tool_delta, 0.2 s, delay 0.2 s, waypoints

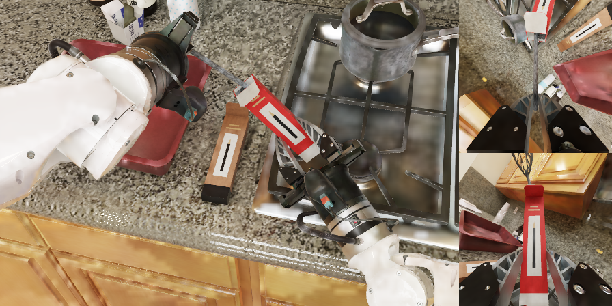R 47 697 567, -48 -20 85, 79 -53 31, 38. L -107 529 592, 18 50 85, -65 70 -27, 6. Camera 839, -6 79 60, 100 7 0

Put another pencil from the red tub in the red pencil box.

R500500500499500500486 L519472493492488522494
